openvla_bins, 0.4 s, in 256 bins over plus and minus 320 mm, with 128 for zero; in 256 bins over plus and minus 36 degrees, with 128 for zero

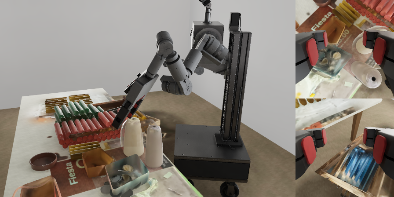R -181 -85 2528, -74 58 34, 16 -34 93, 106. L -126 108 1401, -45 71 54, 47 -32 82, 106. Base. Head 0 41. Camera 863, 0 -94 -34

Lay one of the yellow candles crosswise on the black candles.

128 128 128 128 128 128 255 128 128 128 128 128 128 255 136 131 122 128 128
